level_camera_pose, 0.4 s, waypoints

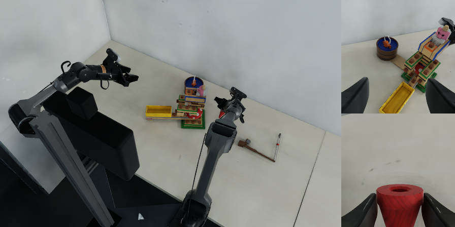R 274 1120 897, -2 79 62, 82 37 -45, 46. L -169 828 845, 73 51 46, 57 -8 -82, 58. Camera 1176, -1 79 61, 100 1 0
R569780474498579562582537455046 L458707461573551546557492418058

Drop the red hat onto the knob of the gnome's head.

R564752463492575565553559438000
